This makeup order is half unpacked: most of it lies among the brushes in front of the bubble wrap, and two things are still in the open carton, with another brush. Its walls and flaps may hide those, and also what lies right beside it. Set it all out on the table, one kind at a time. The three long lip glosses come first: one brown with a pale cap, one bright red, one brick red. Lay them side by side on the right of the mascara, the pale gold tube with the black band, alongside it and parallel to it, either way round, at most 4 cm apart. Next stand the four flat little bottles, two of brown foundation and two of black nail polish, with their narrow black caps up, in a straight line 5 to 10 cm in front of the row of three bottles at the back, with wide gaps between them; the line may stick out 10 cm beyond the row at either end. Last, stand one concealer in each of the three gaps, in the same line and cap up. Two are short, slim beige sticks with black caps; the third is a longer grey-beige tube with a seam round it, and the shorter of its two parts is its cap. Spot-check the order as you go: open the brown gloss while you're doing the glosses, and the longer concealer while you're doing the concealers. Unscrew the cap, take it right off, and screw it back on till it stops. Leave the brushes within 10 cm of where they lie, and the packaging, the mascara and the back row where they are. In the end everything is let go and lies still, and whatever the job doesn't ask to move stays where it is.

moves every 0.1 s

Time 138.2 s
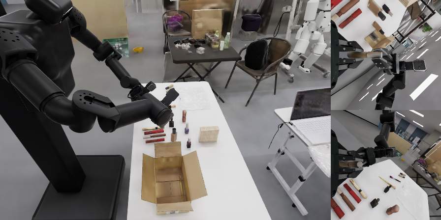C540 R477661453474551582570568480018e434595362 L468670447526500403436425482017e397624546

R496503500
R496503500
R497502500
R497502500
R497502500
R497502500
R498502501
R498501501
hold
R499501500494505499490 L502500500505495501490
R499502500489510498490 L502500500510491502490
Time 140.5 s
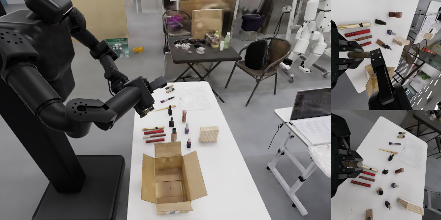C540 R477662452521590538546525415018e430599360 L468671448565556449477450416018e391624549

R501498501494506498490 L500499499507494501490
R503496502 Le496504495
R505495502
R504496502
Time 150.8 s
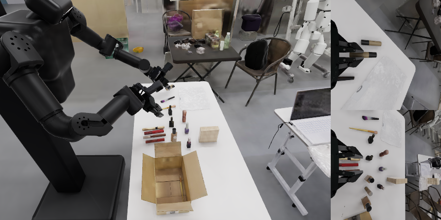C540 R490672455558580517517508402035e420617371 L503702561545581538565499424012e404618549

R498481530501496513500 L495484477502505493490
R497481530501496513500 L490492470503506492490
R497482530501496512500 L490495468503507491490
R499486523501497509500 L489498466503507492490
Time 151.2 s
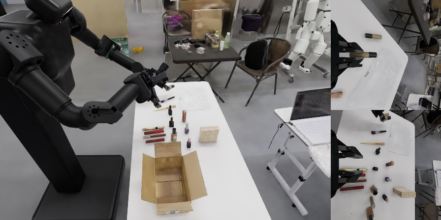C540 R486666467539590521522513403035e428614380 L502696549559572537558495418012e396620551

R501489516501499506500 L489498467503507492490e481512495
R502495506500500503500 L489497466503507492490e482512493
R503497502 L489498465502506492490
R503499499 L490497466503507491490
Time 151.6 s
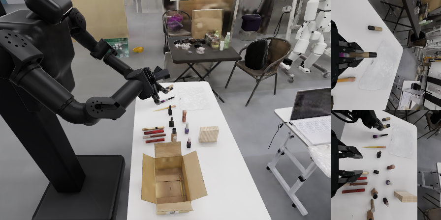C540 R486664469535591522522514404035e430612384 L499694536571561535549493413012e390624549

R502499500 L489498465503507492490
R502499500e506492496 L489498465502507492490
R502499500e506491495 L490496465502507492490
R503500497 L490497465503507492490
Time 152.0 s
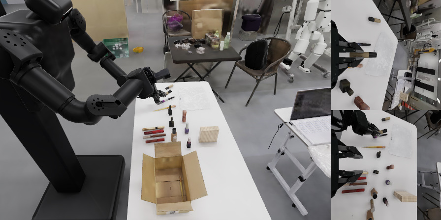C540 R487663470535591521522514403035e431610383 L496691522582549530538492408012e387627546

L491497465503507492490
L490497466503506492490
L490497467503506491490e491511484
L490497466502507492490e491511483
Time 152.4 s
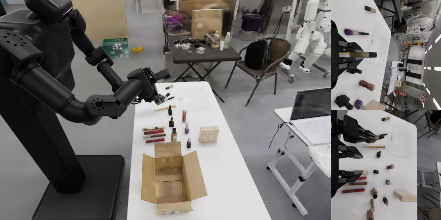C540 R487664469535591521522514403035e431610383 L493688508590536523528492404012e384631540

Re506492496 L489498467502506493490
Re506491496 L491496468503506492490
R502499499 L491497466503507491490
L491497467503507491490
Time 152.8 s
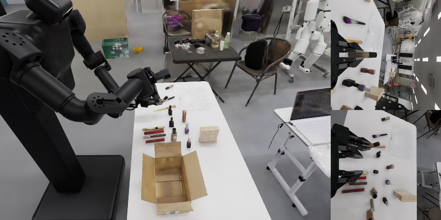C540 R487664469536591521522514403035e433608382 L490685495596522516518494402012e383634533

L491497467503506492490
L491497467503506492490
L493497470503506493490
L495498480502504496490
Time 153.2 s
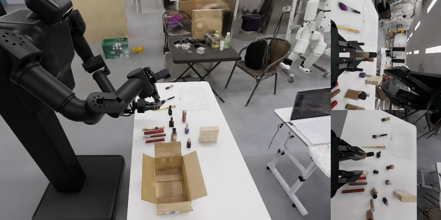C540 R487664470535591521522514404035e433608382 L487684483599511508509497400012e383637526

Re504494497 L497497485501503496490
Re504493496 L497497485501503495490
L496498485501503496490
L497499488501502497490
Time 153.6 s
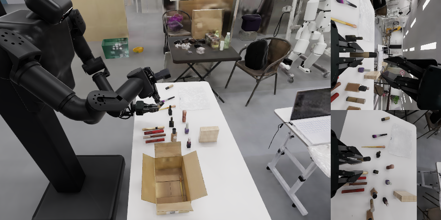C540 R487664469536591521522514403035e434606382 L485683477600504504504498400012e384638523

L498499491501502498490
L499499494
L499498494500501498490
L498498492500501498490
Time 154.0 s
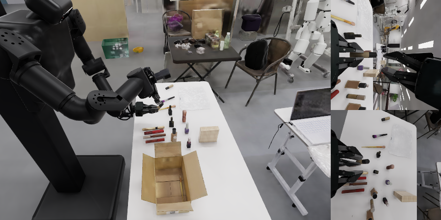C540 R487664470535591521522514403035e434606382 L485682474600502503503499400012e384638521

L498499492501502498490
Re503495497 L498498493
Re503495497 L499499496
hold
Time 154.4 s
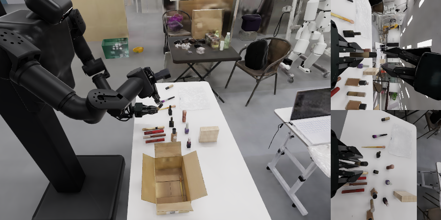C540 R487664470535591521522514403035e435605381 L484682472600500501501500400012e385638520

hold
hold
R501510503
R502519505
R502519505
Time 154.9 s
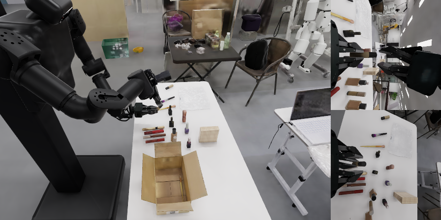C540 R488668471536591521522514404035e435605383 L484682472600500501501500400012e385638520

R502517505
R504515504
R504515504
R503511503
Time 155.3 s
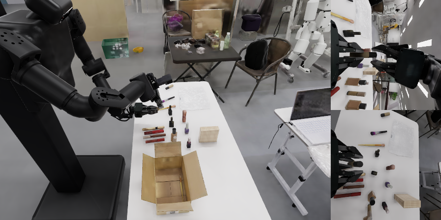C540 R490673472536591521522514403035e435606386 L484682472600500501501500400012e385638520

R501508502
R500506502
R500504502
R499502501501500501464 Le505499501
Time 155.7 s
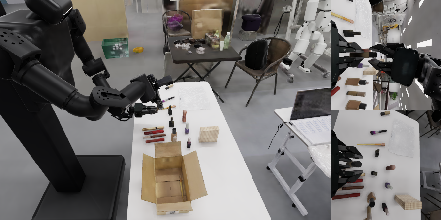C540 R490675473535591522522514404029e435607387 L484682472600500501501500400012e385638520

R499501501501500501464 Le505499501
R500501500500500500477
R499501501500500500484
R499501501500500500484
R499501500500499500484
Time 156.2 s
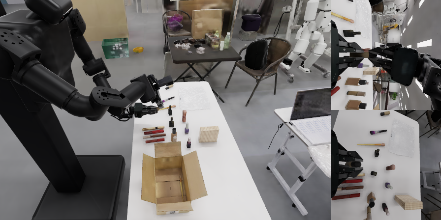C540 R491675472535591522522515403016e435607387 L484682472600500501501500400012e386638520

L500500501500500500521
L500500501500500499521
R500500500500500500486 L501500500500500499517
R501499500500500500488 L500502500500500501506
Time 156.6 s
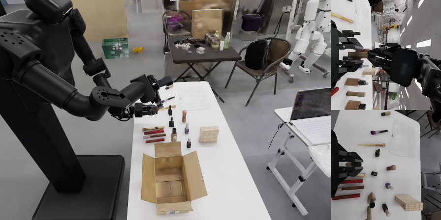C540 R490676473535591522522515404012e435607387 L484682472600500501501500400031e386638520

R501499500500500500488
R501499500500500500488
hold
hold
L493500500
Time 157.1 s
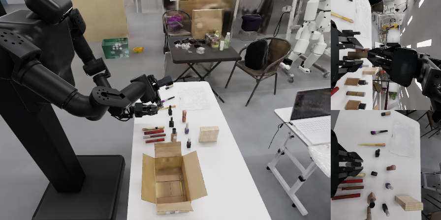C540 R490675472535591522523514404012e435606387 L484682472600500501501500400032e385638520

L487500500
L480501501
L475502503
R503502497500502497490 L481504514499497502500
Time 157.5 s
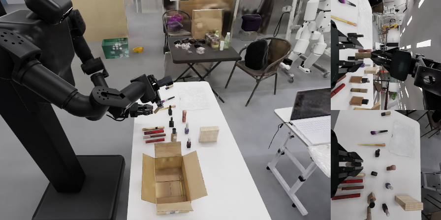C540 R491675472536591522522514404012e434607387 L476682473600500501501499400032e382638524

R506504493499503494490e499500494 L490505524498495504500
R509511486498505489490e495506490 L501504531498493505500
R515514480497506484490 L507504535499493505500
R513518479498507484490 L509503535498493505500
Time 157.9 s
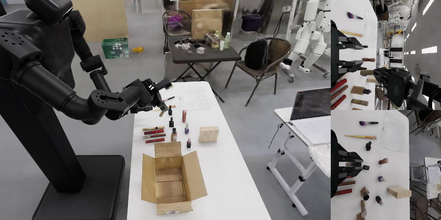C540 R498678467555582516516508402012e432609384 L477684486599508511511497401032e379636530

R511520480498507485490 L509503534498493505500
R511520480497507485490 L509503533498493505500
R512520479497507484490 L509504534498493505500
R511520480498507484490 L509503534498493505500e494496510
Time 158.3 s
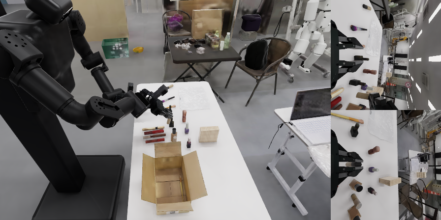C540 R505683458575565507507503400012e427615384 L480686499597516520521495402032e379634535

R510521481498507485490 L509503534498494505500e494496510
R506522486498505490490 L509504535498493505500
R502523492498503495490 L509503535499493505500
R500519497 L510502534498493505500
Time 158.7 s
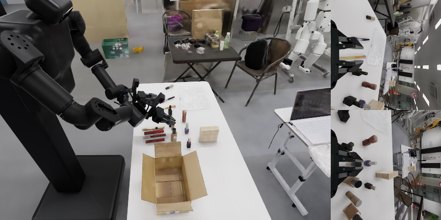C540 R509691453584554500500500400012e422620390 L483689513592525529531494405032e378632539

R497518500 L510502534498493505500
R497514501 L510501534498493504500
R497511500 L511502534498493504500
R498506500 L511502534499493505500
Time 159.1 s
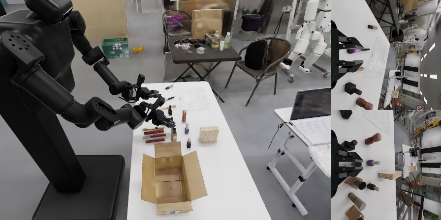C540 R509695453584555500500500400012e421622393 L487691527587533537541494409032e379630543

R498503500 L511501534499494505500
R498501501 L511501535498494504500e501497505
R498501501 L511501535498493504500e502498503
R498501501 L508503535498492505500
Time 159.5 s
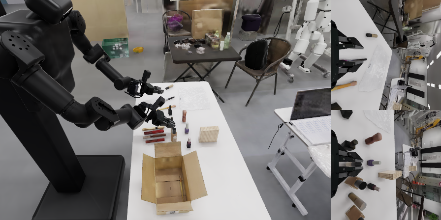C540 R508696453584555500500499400012e421622393 L490693541580541544550495414032e380629545

L509503534498493505500
L511501536498493504500
L511501535499493504500
L511501534499493505500
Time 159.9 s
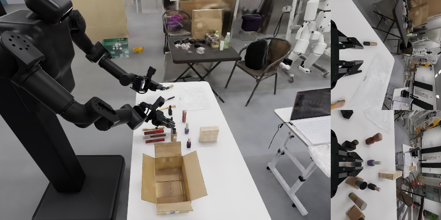C540 R508696453584555500500499400012e420622393 L493695554572548550559497419032e384627547

L510501531498494504500
L508498522499496502500
L506500518500496502500
L505501517499496502500
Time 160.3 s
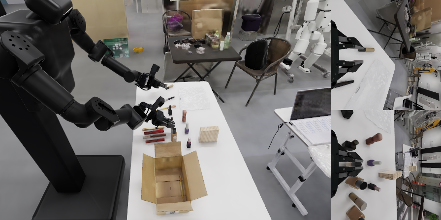C540 R508696453584555500500499400012e420622393 L496696564566552554564498423032e387626548

L505500515499497502500
L505499512499498502500
L504499510
L503498508500499500500
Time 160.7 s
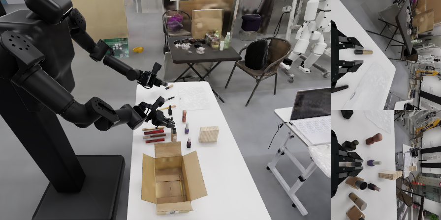C540 R508696453584555500500499400012e420622393 L497697568564554555566499425032e389625548

L502500507500498501500
L503500507
L503499507499498501500
L502500507
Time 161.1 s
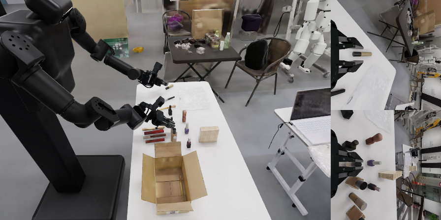C540 R508696453584555500500499400012e420622393 L498697570562556556567500426032e390625548

L502499505
L501499502
hold
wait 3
R500502500
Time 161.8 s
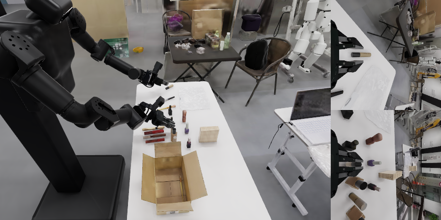C540 R508696453584554500500500400012e420622394 L498697571561556556568500426032e391625548

R500503500
R500504499
R501504499
R500504499
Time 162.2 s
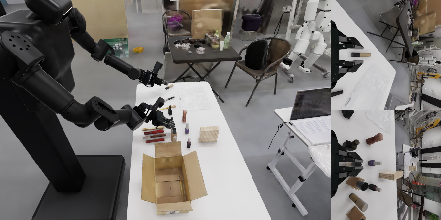C540 R508697453584554500500500400012e420623395 L498697571561556556568500426032e391625548

R500504499
R500504499
R500504500
R500500500
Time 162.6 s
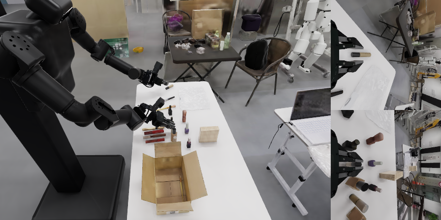C540 R508698454584554500500500400012e420623396 L498697571561556556568500426032e391625548

R500500500
hold
R501501498
R501501498
R501500498
R501500498500500500519 L501504501
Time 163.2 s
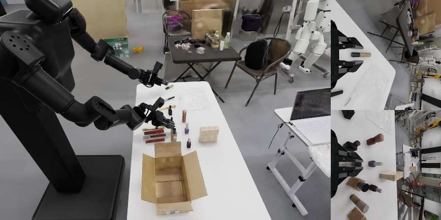C540 R508698454584554500500500400014e420623396 L498697571561556556568500426032e391625547

R501500499500500500519 L503508502
R501500499500500500516 L505516504
R501500500500500499505 L507522505
R498496500 L505521504
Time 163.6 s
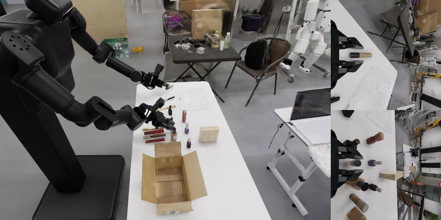C540 R508698453584554500500500400030e420623395 L500704574561556556568499426032e396626543

R494492501 L505516502
R490486501 L504512502
R488482500 L504510501
R486475500 L503507501
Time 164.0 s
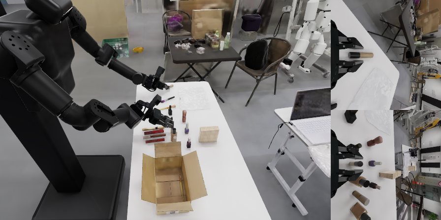C540 R503692454584554499500500400031e420622389 L502708575561556556568499427032e400627538

R484471500 L502505500
R486469501 L501502500501500500468
R488470501 L500501499501500500468
R493478500e498498487 L500501498500500500479
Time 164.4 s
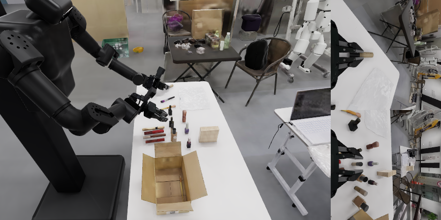C540 R498680454584554500500499400031e422619381 L502709575561556556568499427012e402627537

R496486500e497501492 L499501498500500501489
R497495499 L499495499500500501489
L500489499500500500489
L499482499499500500490
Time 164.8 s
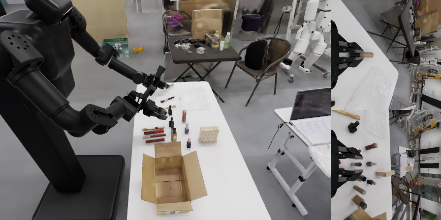C540 R497678454584554500501500400031e421620379 L502706574561556556568500427012e400627539

L499477496498499501490
L500477487493497502490
L500481476488495503490
L501485470486494504490
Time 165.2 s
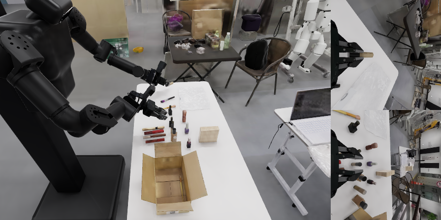C540 R497678454584554500500500400031e421620379 L502698568554566552573494432012e396625545

L502488468485493505490
L503488467485492505490
L504487466485492504490e505506487
L504488466484493504490e506507485
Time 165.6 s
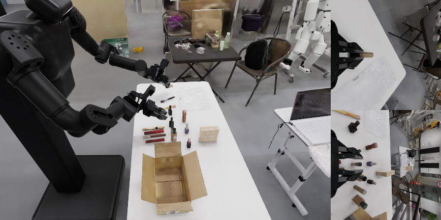C540 R497678454584554500500500400031e421620379 L502694554543580541581486443012e398626542

L503489466483492504490
L503489467484492504490
L504488466484492504490
L503488466485492505490
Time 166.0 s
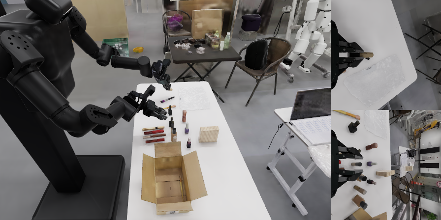C540 R497678454584554500500500400031e421620379 L502690540532591526589481458012e401627536

L503488466485492504490
L504488466484492504490
L503488466484492505490
L503488467484492505490
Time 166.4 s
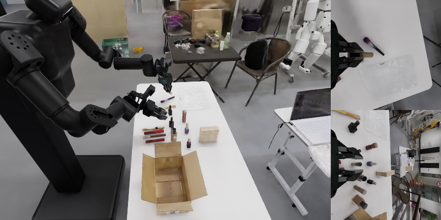C540 R497678454584554500500500400031e421620379 L503686526523597507594480473012e406628530

L503489466484492504490
L502489467484492504490
L502489466484492505490e510496493
L502489467484492505490e511495496
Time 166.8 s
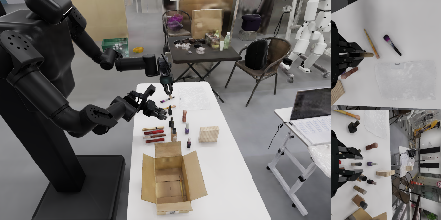C540 R497678454584554500500500400031e421620379 L503681512517597485598481490012e410628524

L502489468486493505490
L501490467485492506490
L502489465484492506490
L502490466484492505490e507496495
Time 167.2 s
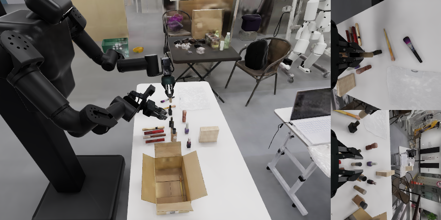C540 R497678454584554500500500400031e421620379 L504677498512593465599489506012e413627519

L502490466484493505490e506497497
L501499470487493505490
L502506469486493504490
L500517478490496503490
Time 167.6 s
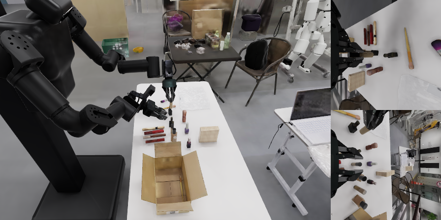C540 R497678454584554500500500400031e421620379 L505678485511585448599497516012e415626516

L499525489495497503490e503497505
L498528496497499502490e504495510
L498527503
L499521502
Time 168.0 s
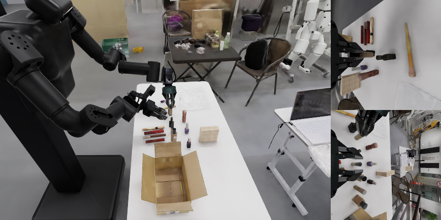C540 R497678454584554500500500400031e421620379 L505688484511583445598500518012e416625517

L499516499
L499513498e504495507
L499511498e504495509
L499510504
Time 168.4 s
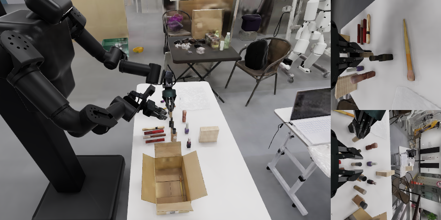C540 R497678454584554500500500400031e421620379 L505693483511582444598500518012e418623519

L499508501
L499505500
L499505499
L500506498
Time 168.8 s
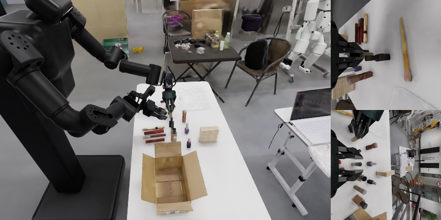C540 R497678454584554500500500400031e421620379 L505696484511583445598500518012e419623519

L500508498e504495505
L500504498e503496507
L499502504
hold
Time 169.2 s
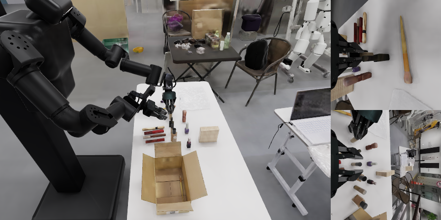C540 R497678454584554500500500400031e421620379 L505697483510583445598500518012e420621520

hold
hold
L500502500
L500503500
L499503499
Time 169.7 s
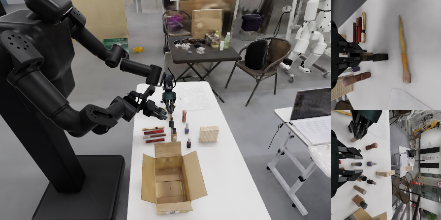C540 R497678454584554500500500400031e421620379 L505698484510583445598500518012e420621520

L499503498
L499504498
L500504499
L500504499
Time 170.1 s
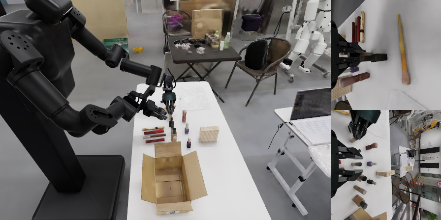C540 R497678454584554500500500400031e421620379 L505699484510583445598500518012e421621519

L500503499
L499503499
L500503498
L500504498
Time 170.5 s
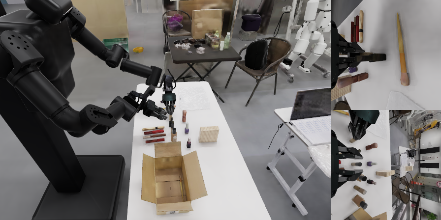C540 R497678454584554500500500400031e421620379 L505701484510583445598500518012e422620519

L500504498
L500500500
L500500500
hold
